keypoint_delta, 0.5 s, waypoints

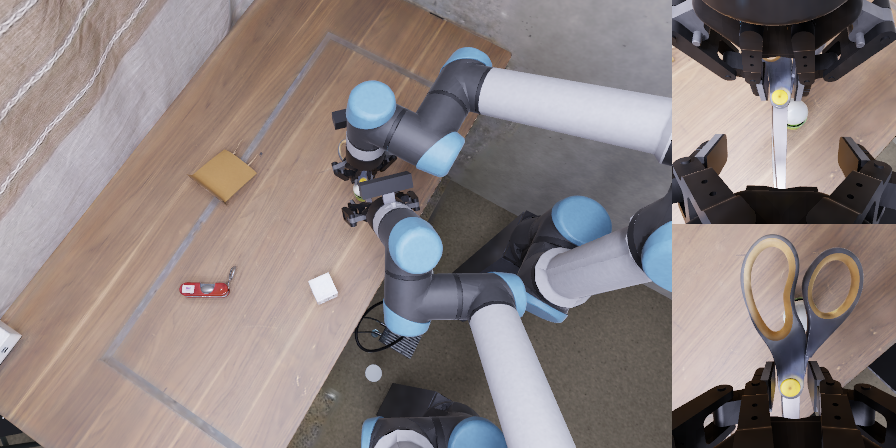R 56 932 401, 1 100 0, 97 -1 26, 25. L 76 910 338, -15 81 57, 97 0 25, 82. Camera 1132, 0 95 30, 100 0 0

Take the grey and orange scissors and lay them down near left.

R500500500524500507476501494 L492527516458500489544501511
